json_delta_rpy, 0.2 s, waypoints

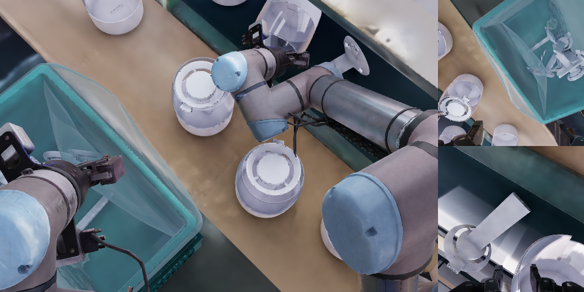R 647 -160 104, 36 -69 -63, 56 70 -44, 36. L 365 331 424, 47 -1 -88, 1 100 -1, 87. Camera 148 156 1066, 30 -7 -95, -22 -98 0

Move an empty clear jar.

{"right": {"position": {"x": 8.7, "y": -6.6, "z": -1.2}, "rotation": {"roll": 0.4, "pitch": 0.4, "yaw": 0.4}, "grip": 0.00}}
